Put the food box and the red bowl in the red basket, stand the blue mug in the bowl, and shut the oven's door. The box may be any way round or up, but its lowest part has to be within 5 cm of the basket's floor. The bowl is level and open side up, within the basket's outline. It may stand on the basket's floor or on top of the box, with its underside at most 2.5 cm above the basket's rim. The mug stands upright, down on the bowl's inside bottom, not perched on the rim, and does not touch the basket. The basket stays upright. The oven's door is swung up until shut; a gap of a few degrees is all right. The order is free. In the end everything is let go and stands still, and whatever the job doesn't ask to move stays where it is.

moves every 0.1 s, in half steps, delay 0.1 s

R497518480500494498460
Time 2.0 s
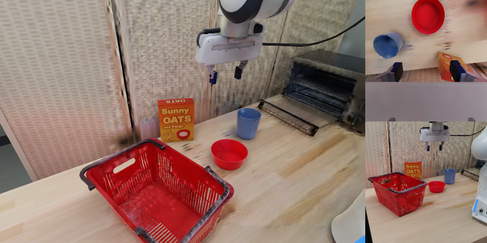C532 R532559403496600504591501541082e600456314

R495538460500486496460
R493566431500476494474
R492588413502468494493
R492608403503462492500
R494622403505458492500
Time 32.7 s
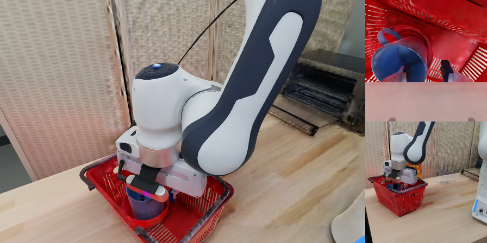C532 R485604331495600502409495541060e566465325

R504498498
R504498498
R504498498
R504498498
R504474498
R504452500
R506414504498506502500
R509382511498510502500
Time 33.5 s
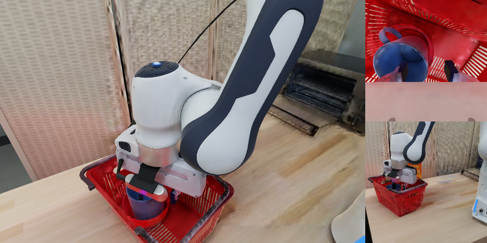C532 R484601331494600501410494543063e570464324

R523368554496522506500
R534368590495532508500
R548390627495538512500
R554414648493542512500
R558440658493544514500
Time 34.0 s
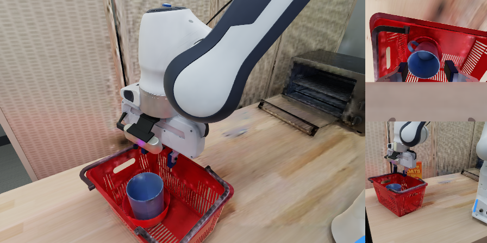C532 R486580348487599501423489562063e582458318

R554456658491544513500
R550468656491544515500
R542472657493544518500
R534474659495544520500
R527478662497544520500
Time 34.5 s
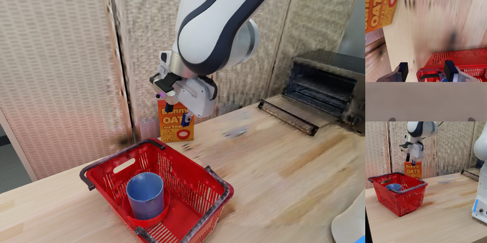C532 R497574380478597504449485584063e587458321

R521488664499544520500
R519498668499544520500
R514512653499540518500
R509522639499536516500
R500534598499526512500
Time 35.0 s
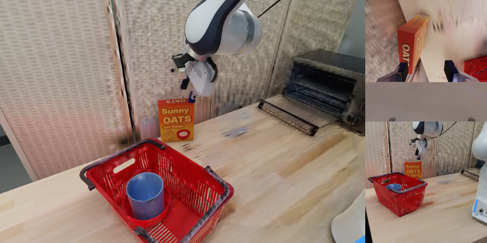C532 R504572410469594514479479595063e585459329

R492542564497518510500
R486532533498510506500
R485518517
R485504511
R487494507
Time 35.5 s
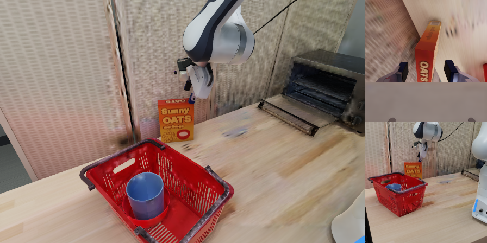C532 R504579417469594516487479597063e581462336

R490492505
R490494503
R490496503
R490496503
R490496503
R490496503
R490496503
R492496501
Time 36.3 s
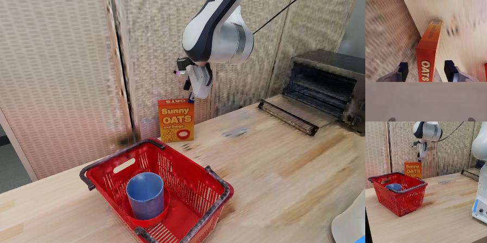C532 R503578418468593516488479597063e580462336

R494498502
hold
hold
hold
hold
R502520500500496500519
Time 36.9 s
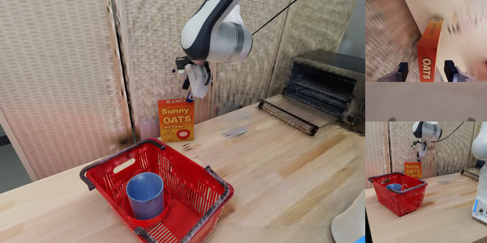C532 R502578418467593516489479597063e580463337

R502538500500496500519
R502556502500498500508
R502566504
R500562504
R500554506
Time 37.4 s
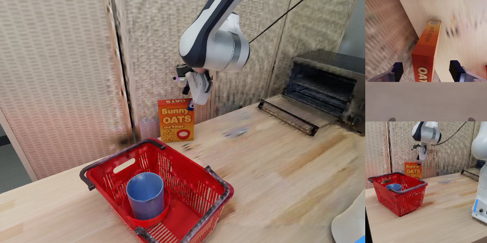C532 R503586417467593515488480597081e577465340

R498532506
R497514508
R500502506
R500496506
R502496504
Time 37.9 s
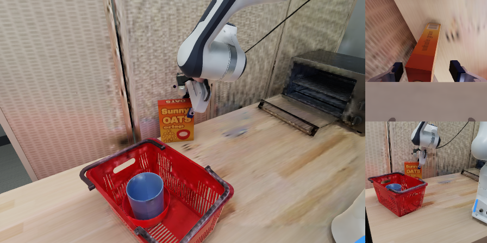C532 R503591418467593515488480597081e575467344

R502496502
hold
hold
hold
hold
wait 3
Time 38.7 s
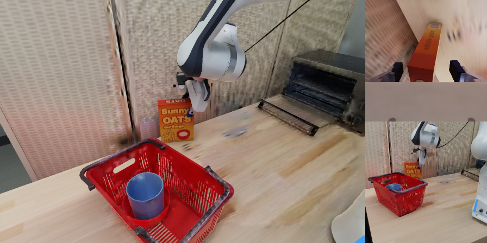C532 R502590418467593516487479597081e575467344

hold
hold
R502502498500500500460
R502502498500500500460
R502502498500500500460
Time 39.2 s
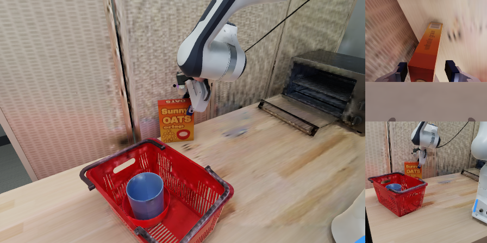C532 R502590418467593516487479597046e575467344

R502502498500500500460
R502502498500500500466
R504504498500500498467
R506504500500500498468
R506504500500500498469
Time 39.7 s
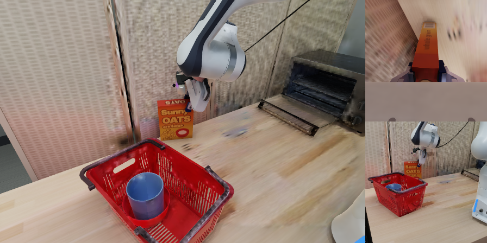C532 R502590418466593516487479597032e576467343

R506504500500500498469
R506480500
R506456500
R507410492498492498490
R505370482494484498490
R503336458492478497490
R504318440490476497490
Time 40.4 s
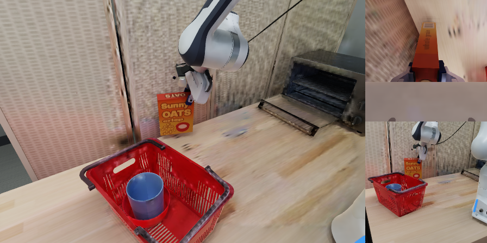C532 R502578417465593513481480596032e581463336

R510326410490474495490
R513342387492474493490
R515370361492472493490
R517396341493472491490
R520422325493472491490
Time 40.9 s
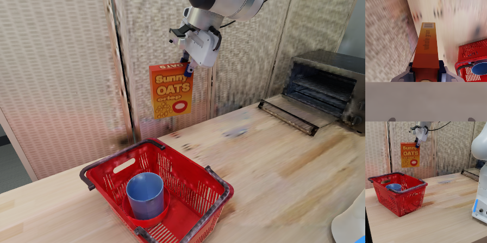C532 R500549399464593501464485592031e594457317

R522438319495472492490
R524452315494474494490
R524462313494474494490
R524470313492476493490
R522474313492478495490
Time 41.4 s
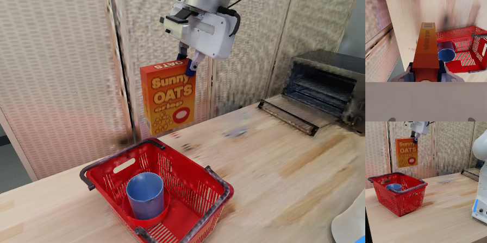C532 R500541366469595491444490582031e608457300

R522484315492478495490
R520490317492480495490
R521510339492482493490
R519526359494484494490
R518540407494490494490
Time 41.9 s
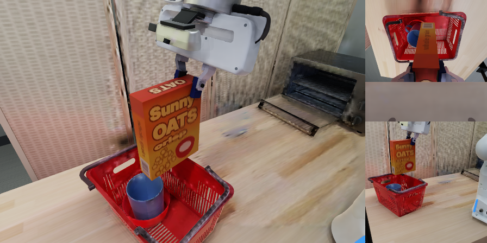C532 R501541333474595483430494571031e619460291

R516546447494494496490
R509532479
R505516492
R500504496
R496498496
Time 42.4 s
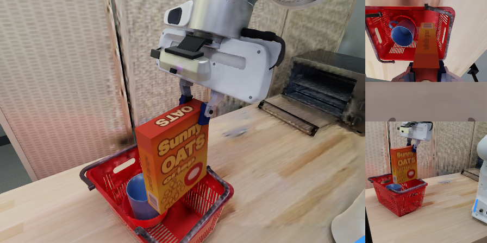C532 R503547327477595481428497570031e621461291

R496496496
R496498496
R496498496
R496498496
R496498496
R496498496
R496498496
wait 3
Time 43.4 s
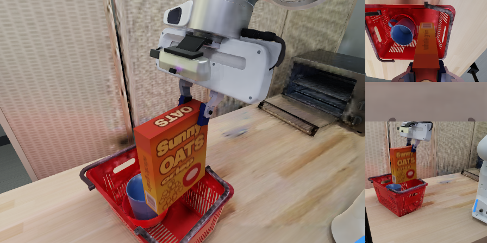C532 R503547326476595480428497569031e622461291

hold
hold
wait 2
R500520500
R500542500
R502574500
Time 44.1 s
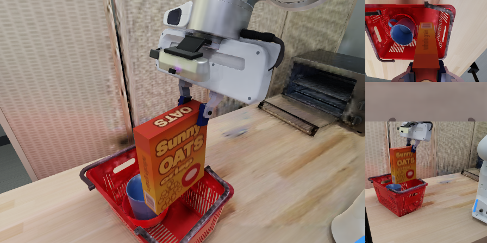C532 R503549326476595480429497570031e620460292

R504596500498500496490
R504610500
R502614500
R500616498
R498614498
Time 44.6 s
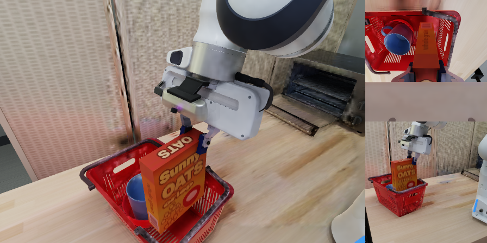C532 R503567327476595479430498571030e611458299

R498604498
R498596498
R498576498
R498562498
R496548498
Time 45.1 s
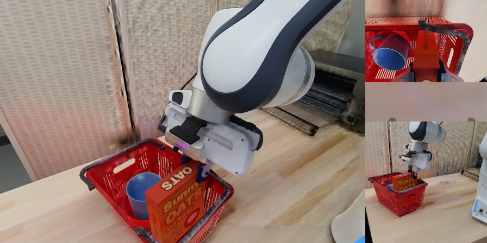C532 R504584327477595479430499571030e598456307

R496540498
R494526498
R494514498
R492504497
R492500497
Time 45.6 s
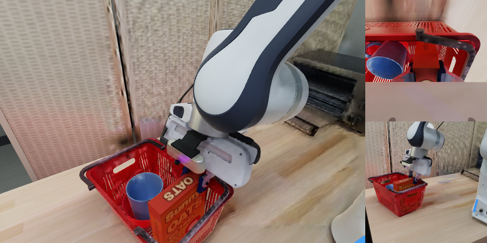C532 R504589327478595479430499571030e592456310

R492500497
R494500498
R494500498
R494500498
R494500498
R494500498
R494500498
R494500498
R496500498
hold
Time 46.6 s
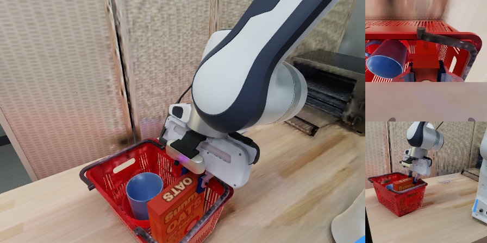C532 R503589327477595479429499570030e591456310

hold
hold
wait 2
R500500502500500500532
R500500502500500500532
R500500502500500500525
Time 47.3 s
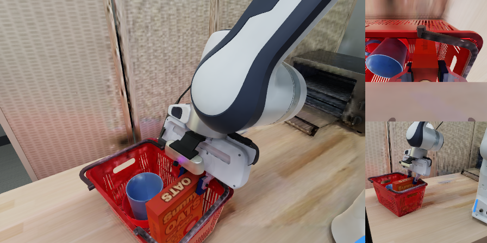C532 R503589326477595479429499570056e591456310

R500500502500500500505
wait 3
R500476502
R500454502
R504416504498508504500
R510384505494516504500
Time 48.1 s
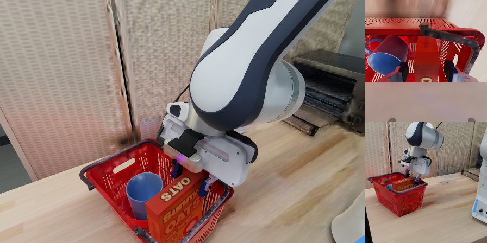C532 R501586327476595479429498570062e595457308

R526364536491530509500
R542358565489538511500
R563392606487546513500
R582432630485548515500
R589470642485548515500
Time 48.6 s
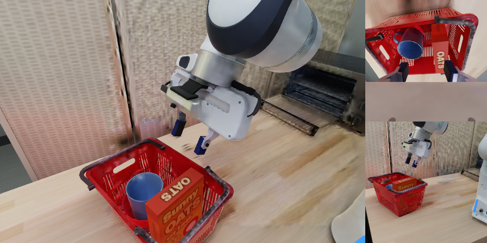C532 R504565342461590480446496584062e610457302

R587490642483546517500
R577498637485544519500
R569500635487542519500
R558502620491538517500
R547504607491532515500
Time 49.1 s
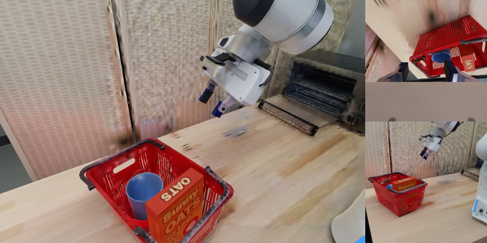C532 R518563371445583487475498597062e614457303

R531502580493524512500
R518502561495518510500
R508502535498510506500
R501502516
R498502504
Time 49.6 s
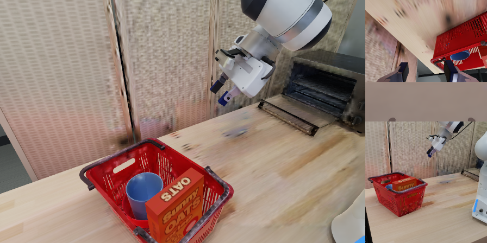C532 R523564382439579493487499599062e613457307

hold
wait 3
R506504502496500502500e498500506
R521518511492506503500e491498511
R544536527484514507500e481496521
R573556541477522511500e470496534
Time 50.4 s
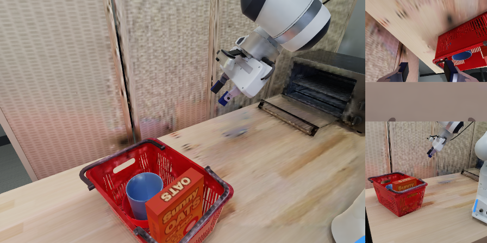C532 R525565384438578494491501600062e611456309

R603574555473532518500e463496548
R626584564472542524500e460498561
R648588570474552530500e461500574
R664588571482562535500e466506584
R682584572492570538500e476510593
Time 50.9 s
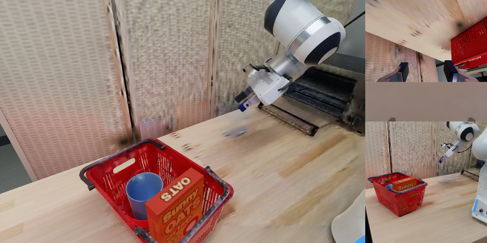C532 R549580398426567504520516597062e606456319

R698580569502578536500e488516597
R714576564512584531500e501520600
R729570553521586521500e514524597
R736564536525586510500e524528590
R733556515528582500500e533530580
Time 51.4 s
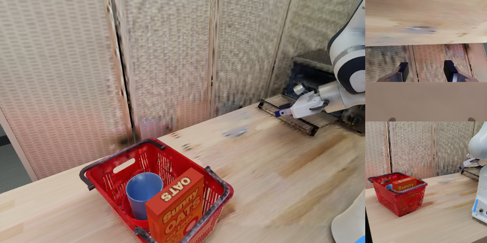C532 R593594412432552552567515572062e606460336

R717546496526574494500e536528568
R688538482523564489500e534526556
R646528476517550489500e529522542
R592516478513532493500e520516527
R541506487508516499500e511508515
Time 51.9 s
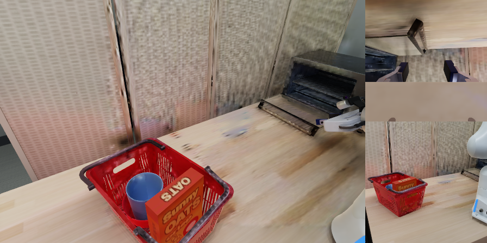C532 R631602410466548581592500538062e611464346

R506498494506504502500
R490496499504500504500
R488494499504500506500
R488494499504500506500
R488494499504500506500
R488494499504500506500
R486494499504498506500
R486494499504498506500
R486494499504498506500
R486494499504498506500
R486494499504498506500
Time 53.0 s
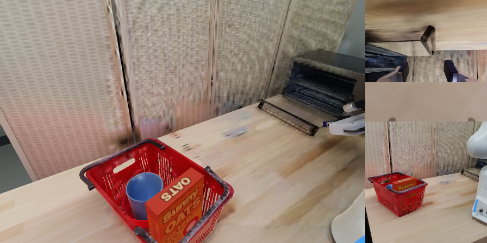C532 R633602410469547583593498536062e612465348

R488496497
R490498495
R492498493
R492498493
R494498494
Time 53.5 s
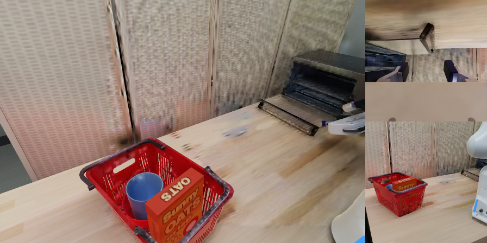C532 R632602410468546583593499536062e612465348

R494498494
R494498494
R494498494
R494498494
R494498496
R496498496
R498496498
R498496500
R498496500
R498496500
R498496500
R498496500
R498496500
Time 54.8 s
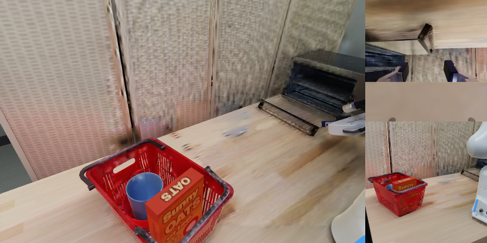C532 R632602409468546583593500537062e612465348

R498496500
R498496500
R496518504500504504520
R493542508501508508520
R491568511501512510509
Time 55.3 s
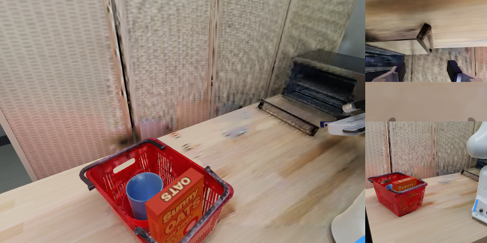C532 R631602410467544584593502536081e612467351

R493594512499514512500
R497600512498510506500
R505598516496506502500
R511586519
R513574521
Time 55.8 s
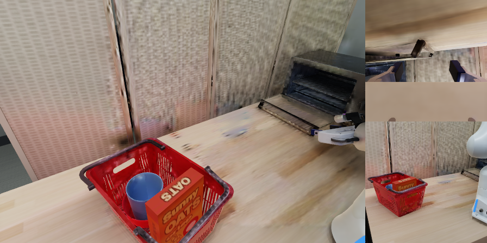C532 R628614410468541585595509531081e612476364

R513554517500502494500
R513538513500502494500
R513526511500502494500
R513518509501502492500
R511514509501502492500
